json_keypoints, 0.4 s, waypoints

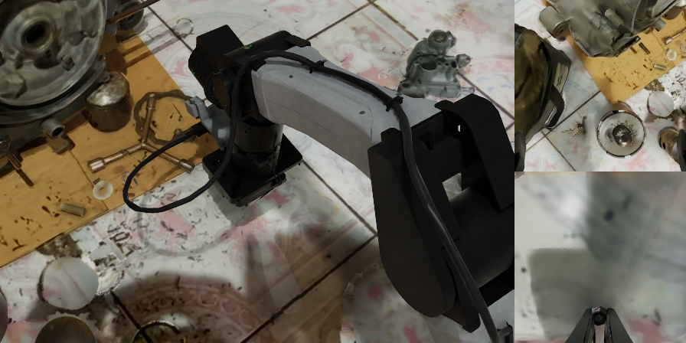R 376 -61 13, 0 0 -100, 55 -84 0, 10. L 275 316 299, 44 -4 -90, -2 -100 3, 98. Camera -9 -5 714, 51 -8 -85, -4 -100 7
{"right": {"points": [376.7, -60.5, 133.0, 368.2, -48.3, 13.0, 384.5, -73.1, 13.0]}, "left": {"points": [223.0, 319.9, 407.3, 274.2, 256.7, 301.1, 276.2, 374.7, 297.5]}}

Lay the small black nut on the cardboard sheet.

{"right": {"points": [385.9, -37.7, 178.0, 387.1, -20.3, 58.6, 401.1, -41.6, 58.4]}, "left": {"points": [222.9, 319.9, 407.5, 274.2, 256.6, 301.4, 276.3, 374.7, 297.8]}}
